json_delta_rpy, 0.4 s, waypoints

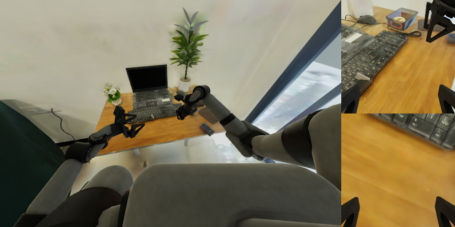R 515 -24 94, 28 22 -93, 62 -78 0, 76. L 407 226 169, 66 -71 -26, -73 -68 0, 80. Base. Camera 64 58 576, 70 0 -72, 0 -100 0

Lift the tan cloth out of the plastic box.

{"right": {"position": {"x": 0.0, "y": -0.1, "z": 0.2}, "rotation": {"roll": 0.1, "pitch": 0.0, "yaw": 0.0}, "grip": 0.85}, "left": {"rotation": {"roll": 0.0, "pitch": -0.1, "yaw": 0.0}}, "base": {"forward": 19.7, "left": -2.6, "turn_left": -0.8}}
